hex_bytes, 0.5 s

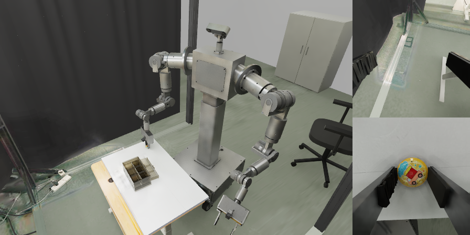R -252 1361 1547, -2 100 -2, -51 0 86, 41. L 268 1265 727, -49 68 -55, -76 -1 66, 96. Base. Camera 1375, 0 56 83, 100 0 0

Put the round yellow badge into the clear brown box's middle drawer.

8827145F57F77F2801A08800800800800800800004800800800
